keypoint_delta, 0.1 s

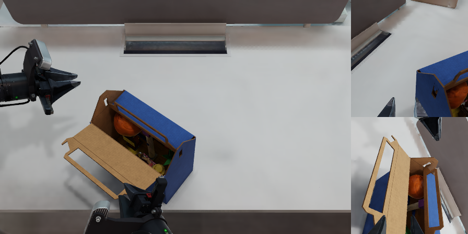R -92 575 198, -49 39 78, 39 -70 60, 26. L -240 591 475, 83 35 43, 46 0 -89, 20. Camera 867, -1 85 53, 100 1 0

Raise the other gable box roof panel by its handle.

R481517476514489520512472513 L500500500498500504502501496
